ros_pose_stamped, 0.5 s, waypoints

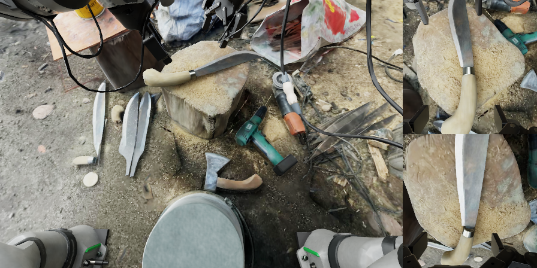R 579 -25 304, -20 34 -92, -84 -54 -2, 89. L 504 109 322, 13 -33 -93, -93 -37 1, 89. Camera 70 -1 711, 43 1 -90, 2 -100 0
right_pose: {position: {x: 0.5790, y: -0.0253, z: 0.3042}, orientation: {x: -0.862, y: 0.466, z: 0.170, w: 0.103}}
right_gripper: {position: 0.0894}
left_pose: {position: {x: 0.5040, y: 0.1094, z: 0.3220}, orientation: {x: 0.815, y: -0.550, z: 0.148, w: 0.104}}
left_gripper: {position: 0.0891}

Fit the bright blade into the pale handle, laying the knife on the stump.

right_pose: {position: {x: 0.5762, y: -0.0299, z: 0.3052}, orientation: {x: -0.865, y: 0.469, z: 0.157, w: 0.091}}
right_gripper: {position: 0.0896}
left_pose: {position: {x: 0.5010, y: 0.1175, z: 0.3187}, orientation: {x: 0.815, y: -0.551, z: 0.148, w: 0.104}}
left_gripper: {position: 0.0893}
